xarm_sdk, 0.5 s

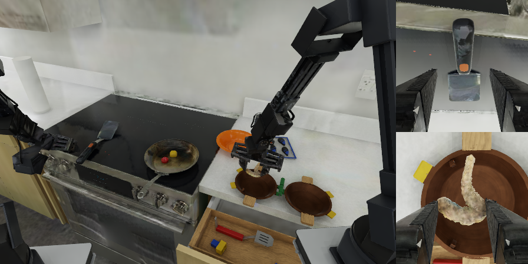R 367 -206 78, 39 -15 -91, -47 -88 -6, 46. L 519 421 87, 56 -16 -81, 28 96 1, 53. Camera -186 16 596, 84 -6 -54, -8 -100 0
right.set_servo_cartesian([366.7, -205.9, 77.5, -176.4, -24.8, -29.8])
right.set_gripper_position(602)
left.set_servo_cartesian([518.8, 420.9, 86.7, 179.4, 35.6, 163.3])
left.set_gripper_position(686)

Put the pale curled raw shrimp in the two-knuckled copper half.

right.set_servo_cartesian([348.4, -211.5, 36.0, -180.0, -22.4, -27.6])
right.set_gripper_position(564)
left.set_servo_cartesian([518.5, 420.7, 86.7, 179.4, 35.5, 163.3])
left.set_gripper_position(704)
